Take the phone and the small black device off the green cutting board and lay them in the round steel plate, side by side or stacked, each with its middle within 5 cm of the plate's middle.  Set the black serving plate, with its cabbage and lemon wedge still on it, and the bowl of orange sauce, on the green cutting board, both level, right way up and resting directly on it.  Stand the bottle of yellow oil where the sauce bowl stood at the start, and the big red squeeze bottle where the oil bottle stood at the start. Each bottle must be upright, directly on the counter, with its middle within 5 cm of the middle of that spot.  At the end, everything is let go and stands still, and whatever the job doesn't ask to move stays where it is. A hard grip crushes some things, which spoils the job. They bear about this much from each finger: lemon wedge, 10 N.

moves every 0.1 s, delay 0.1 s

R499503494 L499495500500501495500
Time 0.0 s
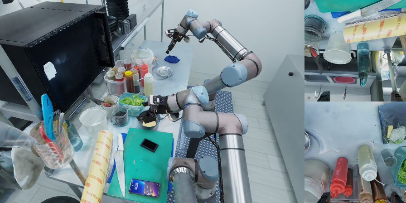C542 R528649557453588512474499403087 L483646394419553523474503403087

R497506489500501499500 L499489499501501491500
R494514472499502497500 L498480499502502482500
R490521458498502496500 L497471499503503475500
R486531438498503494500 L496464500503505470500
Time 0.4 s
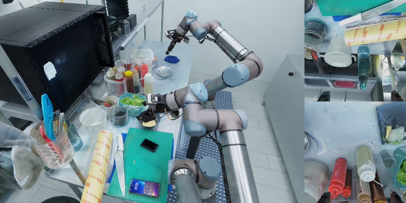C542 R527651553455588511473499404087 L483644393425561524474506404087

R482539422497504492500 L496459501504506467500
R480545410497505491500 L495454501505506463500
R478549403497506491500 L494451501506506461500
R478551399497506490500 L493447500506506456500
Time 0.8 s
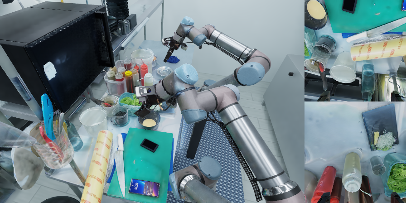C542 R522660534461592510470498405087 L483634392446580528473516405087

R478552397497506490500 L493443499506507453500
R478552396496506490500 L494449499506506458500
R478552395496506490500 L494455499506505464500
R478553394496506490500 L496468499505503475500
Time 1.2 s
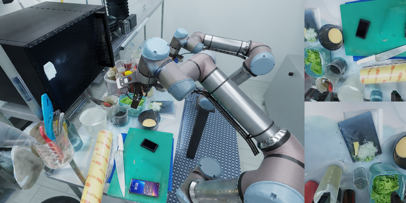C542 R517673510470595509465498406087 L482622392480592533476528407087

R478553394497505490500 L497480499503502484500
R477552394497505490500 L498489500502501491500
R477552394497505490500 L499495500501500496500
R477552394497506490500 L499497500
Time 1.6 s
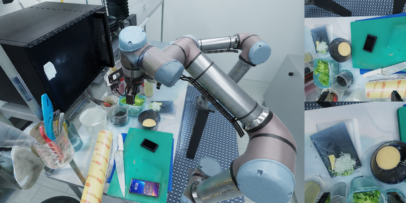C542 R511685485478597507461498408087 L481617392493593536479534408087

R477552394496506490500
R477552394496506490500
R477552394496506491500
R477553394496506490500
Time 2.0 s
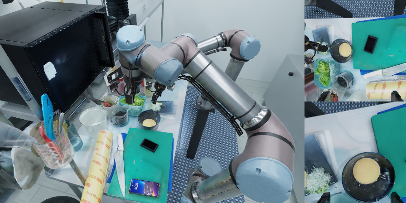C542 R506698460487599505456499410087 L481617392493593536480534408087

R477553394496506490500
R478555398496505491500
R479558402497505492500
R481559414497504493500
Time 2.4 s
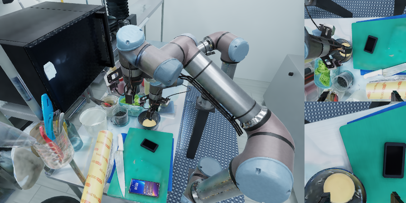C542 R500710435495600502452499412087 L481617392493593536480534408087

R484560425498503495500
R486560437499502496500
R488560447
R490551459
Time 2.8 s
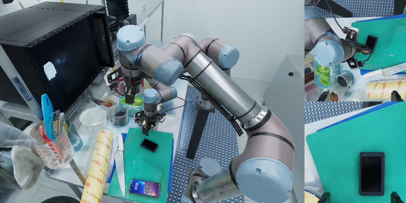C542 R496724418500600501450500413087 L481617392493593536479534408087

R492543469
R495529480
R497518488
R498510493
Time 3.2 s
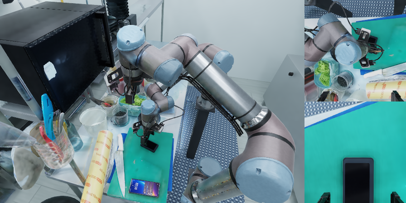C542 R495734411500600501450501414087 L481617392493593536480534408087

R499505496
R499502498
hold
hold
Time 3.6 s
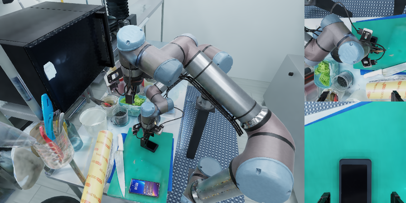C542 R494735410500600501450501414087 L481617392493593536480534408087

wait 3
R501505502
R502510503
R504521505
R506532506
R505535505
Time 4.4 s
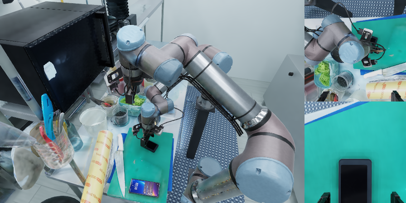C542 R495738411500600500450500414087 L481617392493593536480534408087

R504535504
R502530503
R501525502
R501517502
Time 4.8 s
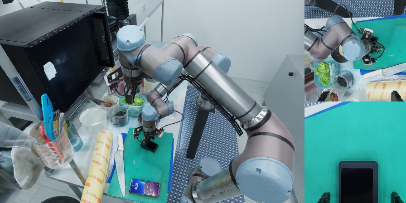C542 R495746411500600500450500414087 L481617392493593536480534408087

R501511501
R501506501500500500461
R501503501500500500461
R501502501500500500461
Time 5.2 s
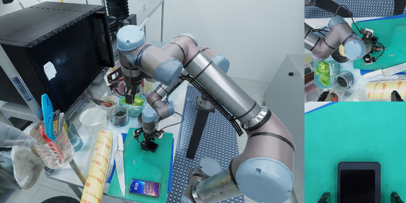C542 R495748412500600500450500414087 L481617392493593536480534408087

R501501501
R501500501500500500470
R500500501500500500486
R500500501500500500486
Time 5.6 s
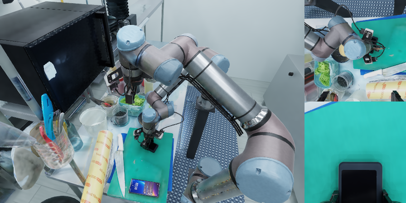C542 R496748412500600500450500414062 L481617392493593536480534408087

R500500501500500500486
R500494501
R501487501
R500471494500499499490
R499456486500497500490
R495457460500493500490
R494463436500490500490
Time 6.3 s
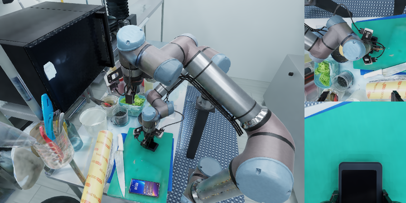C542 R496742410500600500451501413062 L481617392493593536480534408087

R492475416500487500490
R492487403500485500490
R491494396500484500490
R492498393500483500490
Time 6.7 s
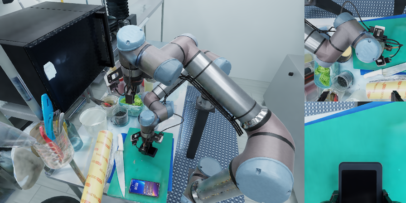C542 R493736390500600500461500408062 L481617392493593536480534408087

R492501391500483500490
R492502391500482500490
R493502398500484500490
R494502406500485500490
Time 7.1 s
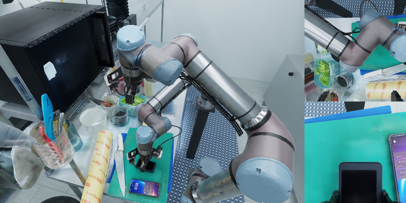C542 R491737364500600500474500403062 L481617392493593536480534408087

R496501426500488500490
R497501443500491500490
R499500463500494500490
R499500478500496500490
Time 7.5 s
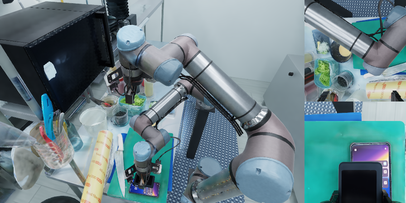C542 R489737347500600500483500401062 L481617392493593536480534408087

R500500488
R500499494
R501499497
hold
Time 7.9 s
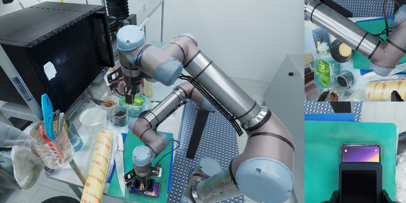C542 R489737344500600500485500401062 L481617392493593536480534408087

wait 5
R500505500
R500510500
R500517499
R500524499
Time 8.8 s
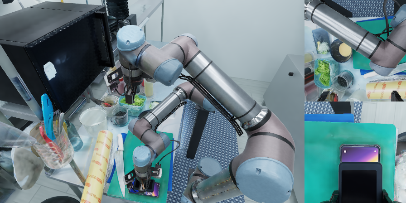C542 R490738344500600500486500401062 L481617392493593536480534408087

R500524499
R500523499
R500517499500500500525
R500511500500500500525
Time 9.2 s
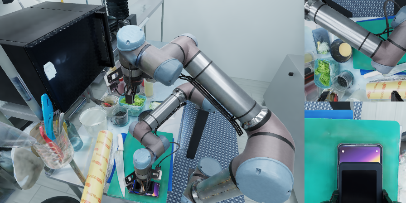C542 R490743343500600500486500401062 L481617392493593536480534408087

R500506500500500500525
R500504500500500500525
R500508500500500500523
R500513500500500500506
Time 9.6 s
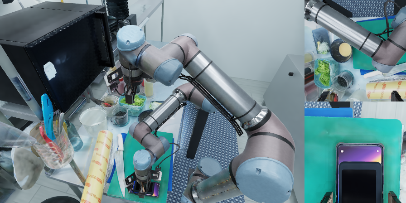C542 R490745343500600500486500401087 L481617392493593536480534408087

R500516500
R500517500
R500513500
R500509500
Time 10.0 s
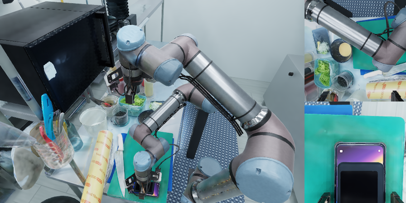C542 R490748343500600500486500401087 L481617392493593536480534408087

R500505500500500500475
R500503500500500500475
R500501500500500500475
R500499500
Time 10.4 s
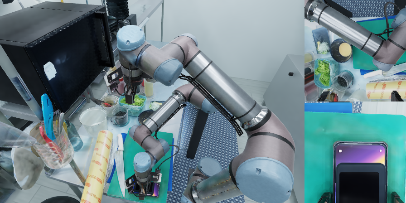C542 R490749343500600500486500401079 L481617392493593536480534408087

R500499500500500500483
R500499501500500500486
R500499501500500500485
R500499501500500500485
R500499501
R500499501
R500499500
R500499500
R500499500
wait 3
R501493502
R501488503
R503472510
R504457516
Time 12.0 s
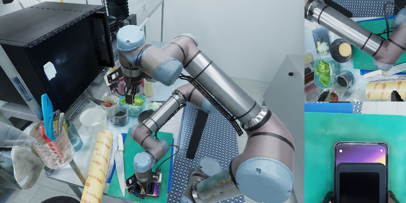C542 R490749344500600501486501401077 L481617392493593536480534408087

R507442533500503500490
R510433550500505500490
R516440573500509500490
R520450592499512500490
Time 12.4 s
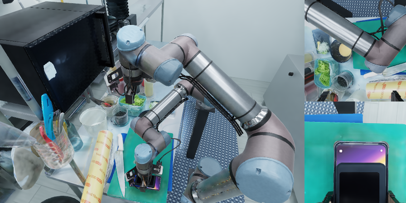C542 R492736352501600501483501401077 L481617392493593536480534408087

R523464606499515501490
R525475614499517501490
R527482619499518501490
R527486621500518501490
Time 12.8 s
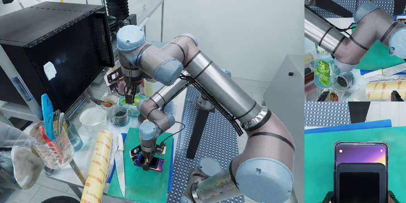C542 R497728378501600500471501404077 L481617392493593536480534408087

R528488622500518501490
R528489622500518501490
R528490622500518501490
R528490622500518500490
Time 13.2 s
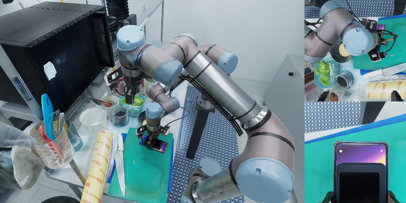C542 R504725407500600501457501410077 L481617392493593536480534408087

R528492622500518500490
R528493622500519500490
R529494622499519501490
R529496622499519501490
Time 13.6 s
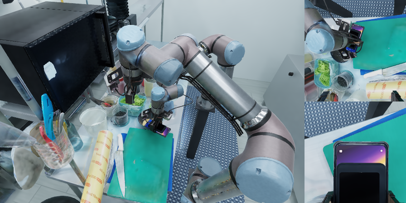C542 R510723436501600501444501417077 L481617392493593536480534408087

R529497621499518501490
R530499621500518501490
R530500621500518501490
R530501621500519501490
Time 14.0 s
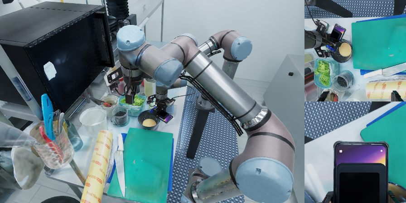C542 R517723466501600500432500427077 L481617392493593536480534408087

R530501621500519500490
R531501621500519500490
R531501621500519500490 L501506502500500500460
R531501620500519500490 L501512504500500499460
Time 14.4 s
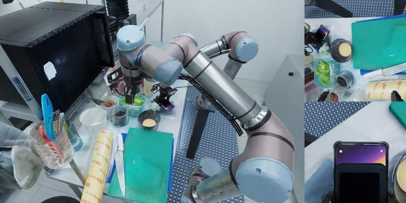C542 R524723495500600500421500438077 L481617392493593536480534408087

R531502620500519500490 L502530510500500498460
R531502621500519500490 L503545515
R532502621500519500490 L505567523501500497468
R532501621500519500490 L507584529502500496483
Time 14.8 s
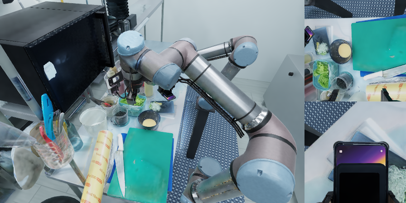C542 R530724524500600500413500452077 L481625394494593536480534408048

R532501621500519500490 L508597533502500496500
R532501622501519500490 L509605536503500495500
R532501622501519500490 L509609537502501495500
R530501623501519501490 L510611537502501495500
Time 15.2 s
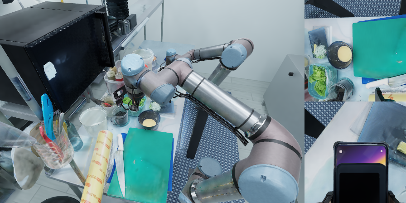C542 R538724553501600499406500466077 L483648403498593538481537409046

R527502624501519501490 L510612537502501495500
R524504625501520501490 L510612537502500495500
R517508625500520500490 L510613537502500495500
R511511625500520500490 L510613537502500495500
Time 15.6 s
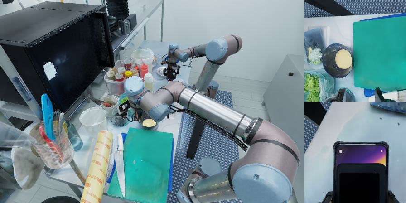C542 R543725582500600500402500482077 L485675412501592539482539410046

R501515624500520500490 L510612538502500495500
R494519623501520500490 L511610539502500495500
R485523619501520500490 L511601539502500496500
R479526615501519500490 L511592540502500496500
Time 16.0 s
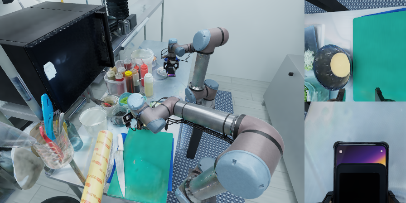C542 R543729611500600499400500498077 L486701421505591541484541410046

R476525601501517500490 L511580540501500497500
R474524589501515500490 L511571540
R478519568501512500490 L510556535
R482515551500509500490 L508544529
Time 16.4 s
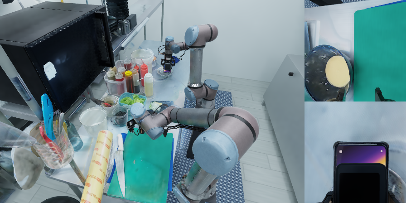C542 R537735635500600500401500512077 L489720431507591542485542411046

R489509533500506500490 L505529520
R493505520500504500490 L503518512
R497502511 L502510506
R498500506 L501505503
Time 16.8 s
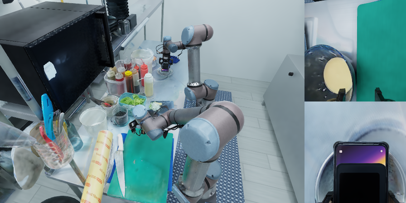C542 R535737642501600499401501517077 L490726435507591542485542411046

R499500503 L501502501
R500499502
hold
hold
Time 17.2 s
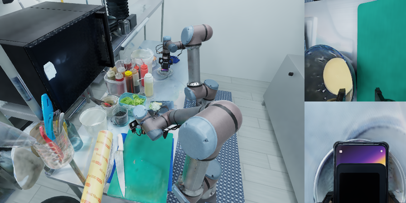C542 R535737643501600500402501517077 L490727435507591541485542410046

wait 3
R499506500
R497512500
R497521500
R498529499
R498528498
R499525498
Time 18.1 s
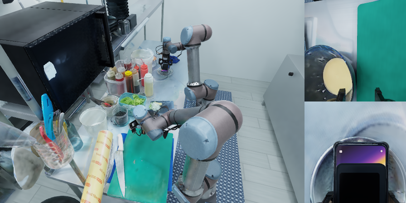C542 R534742643500600500402500517077 L490727435507591541485542411046

R499518498500500500514
R500512499500500500510
R500507499500500500510
R500504499500500500510
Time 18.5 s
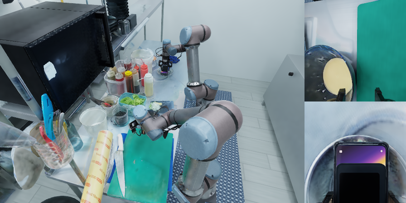C542 R534746643500600500402500517077 L490727435507591541485542411046

R500503499500500500510
R500503498
R500502498
hold
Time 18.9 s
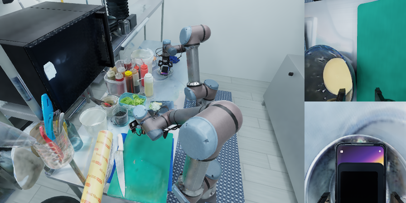C542 R534746643500600500402500517087 L490727435507591541485542411046

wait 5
R500492501 L500505504
R500485501 L500509508
R500465499500498500500 L501520516
R500445498 L502529523
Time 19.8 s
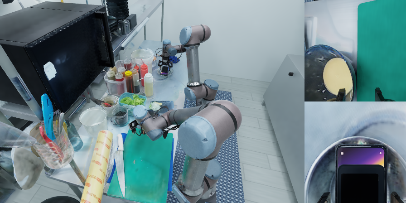C542 R534745642500600500402501517087 L490728437507591541485542411046

R500425487502491500500 L503535525
R500409477503485501500 L503538524
R499400459505474501500 L503534519
R498395445506466501500 L503529514
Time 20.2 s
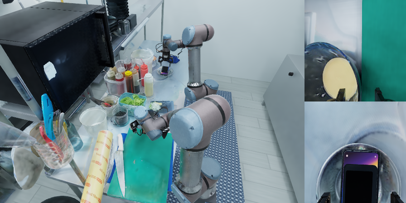C542 R534727639500600501400500509087 L491736443507591542485542411046

R489401427508457502500 L502520508500500500460
R481411413508451503500 L502512504500500500460
R469427401508446504500 L501507502500500500460
R459440393508443506500 L501504500
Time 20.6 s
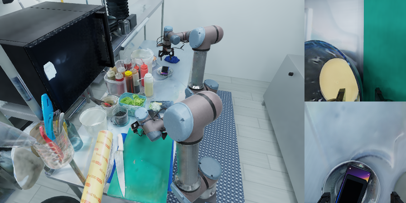C542 R531704622497600507404499473087 L491741445507591542485542411036

R452451388508441506500 L501502500500500500463
R447458386508440507500 L501501499500500500479
R445461384508440507500 L500501499500500500493
R444463384507439508500 L500501499500500500494
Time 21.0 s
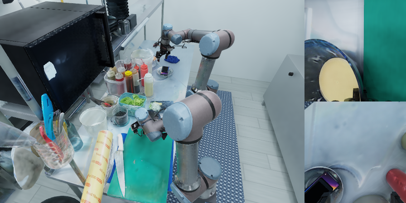C542 R518692595487599509428497431087 L491741445507591542485543411005

R445469387507443507500 L500500499500500500495
R446474392506447507500 L500500499500500500495
R449492407505459505500 L500500500500500500495
R452508421504470504500
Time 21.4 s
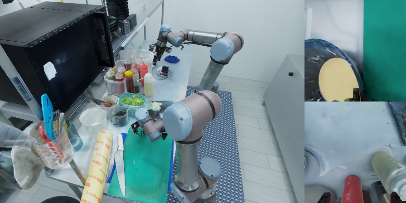C542 R505685569478597506467498406087 L491741445507590542485543411005

R461517443503481503500
R470522459501489502500
R480518475501494501500
R489512486
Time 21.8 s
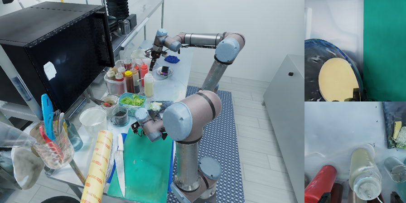C542 R496689555474597504482500402087 L491741445507590542485543411005

R494507493
R497504497
R499502499
hold
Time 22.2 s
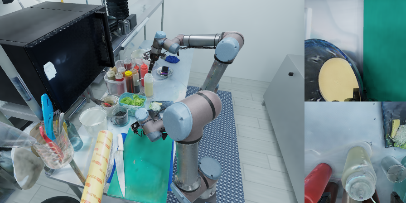C542 R494691553474597504483500401087 L491741445507590542485543411005

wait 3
L500494500
L500488500
L500472497
L499455495
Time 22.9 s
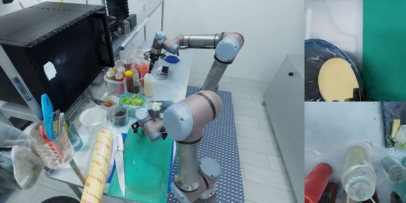C542 R494691553474597505483500401087 L492740444508591541485542410005

L499452474
L499453453
L499466428
L500478409
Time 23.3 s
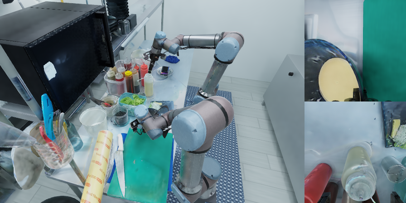C542 R494691554474597505483500401087 L491730437507591541485542411005

L500488397
L500493390
L501496387
L501498386
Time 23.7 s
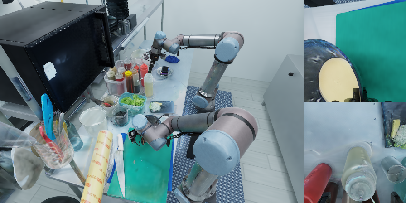C542 R495691554474597505483500401087 L491727412507591541485542411005

L501499386
L501499386
L501499386
L501499385
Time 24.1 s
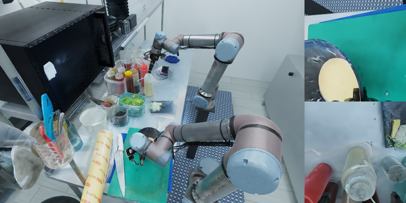C542 R494691554474597505483500401087 L491727384508591541485542411005

L501499385
L501498385
L501497388
L501498391
